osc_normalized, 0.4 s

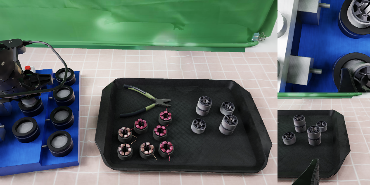R 174 -293 138, 95 2 -31, 3 -100 0, 100. L 396 289 102, 44 13 -89, 28 -96 0, 35. Camera 17 28 521, 68 -2 -73, 0 -100 2

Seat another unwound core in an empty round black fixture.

[0.000, 0.000, 0.000, 0.000, 0.000, 0.000, -1.00, -0.004, -0.001, -0.017, 0.000, 0.000, 0.000, 0.51]
